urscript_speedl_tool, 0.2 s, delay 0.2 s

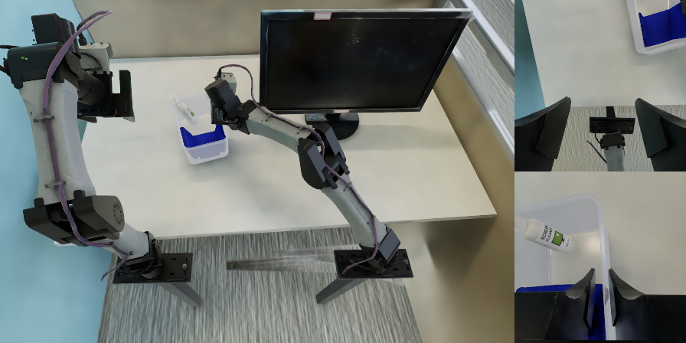R -122 773 677, -32 56 76, 95 22 23, 18. L -333 539 465, -2 85 52, 100 0 4, 87. Camera 870, 1 86 51, 100 -2 0

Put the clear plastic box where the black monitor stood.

speedl(in_tool([-0.037, 0.007, 0.029, -0.01, 0.01, -0.01]), a=5) # right
rq_move(255) # right
speedl(in_tool([0.000, 0.000, 0.000, 0.00, 0.00, 0.00]), a=5) # left
rq_move(0) # left
